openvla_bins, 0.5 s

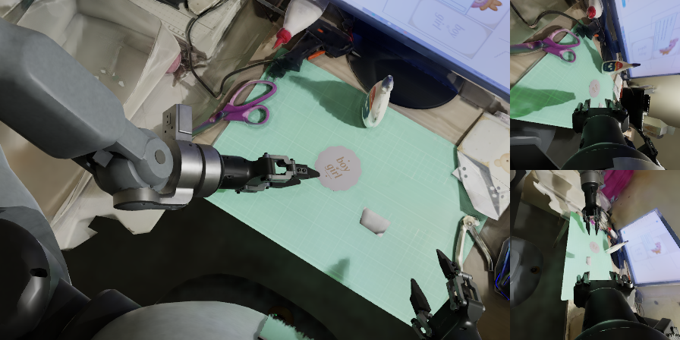R 244 141 881, -10 -57 82, 46 -76 -47, 59. L 78 11 980, 80 6 59, 59 -26 -77, 45. Camera 1016, 0 -25 -97

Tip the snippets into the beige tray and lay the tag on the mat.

128 128 128 128 128 128 150 104 118 76 129 127 128 151
